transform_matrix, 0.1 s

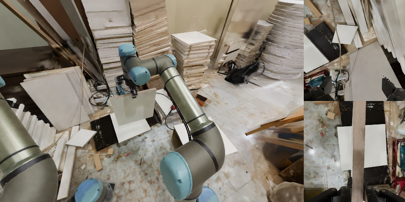R 476 125 478, 15 3 -99, 91 39 15, 19. L 265 685 562, 46 -2 -89, 1 100 -2, 88. Camera -73 -12 987, 70 2 -71, 5 -100 2
right matrix: -0.394 0.907 0.147 0.476 0.919 0.394 0.027 0.125 -0.034 0.146 -0.989 0.478; gripper: 0.019
left matrix: -0.889 0.014 0.458 0.265 0.004 1.000 -0.023 0.685 -0.458 -0.019 -0.889 0.562; gripper: 0.088

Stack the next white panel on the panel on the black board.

right matrix: -0.475 0.862 0.178 0.496 0.880 0.472 0.058 0.175 -0.034 0.184 -0.982 0.432; gripper: 0.000
